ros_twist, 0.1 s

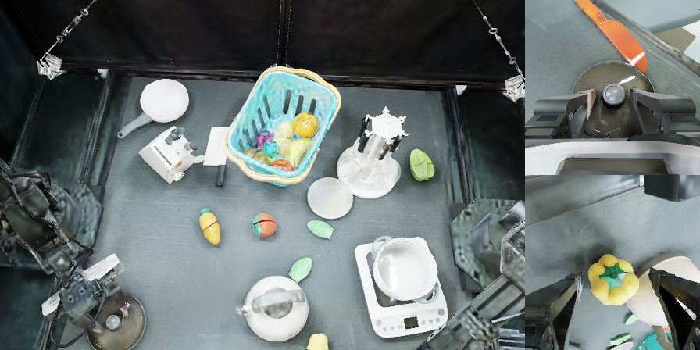R -240 -87 36, 23 34 -91, 13 92 37, 63. L -185 301 29, -53 -47 -71, -67 74 1, 41. Camera -301 15 917, 44 2 -90, 5 -100 1

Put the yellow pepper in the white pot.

right_twist: {linear: {x: 0.000, y: 0.000, z: 0.000}, angular: {x: 0.00, y: 0.00, z: 0.00}}
right_gripper: {position: 0.057}
left_twist: {linear: {x: 0.000, y: 0.000, z: 0.000}, angular: {x: 0.00, y: 0.00, z: 0.00}}
left_gripper: {position: 0.042}
